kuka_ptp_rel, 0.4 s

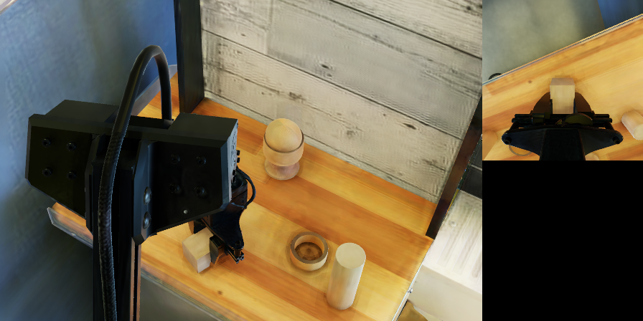R joints 25 31 21 1 38 44, 292 134 21, -1 0 -100, 36 93 0, 29. Camera -15 -104 681, 50 33 -80, 55 -84 0

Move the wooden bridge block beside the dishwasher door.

PTP_REL {A1 -0.15, A2 -0.50, A3 0.31, A4 0.21, A5 -0.25, A6 -0.61}
GRIP(56.0)
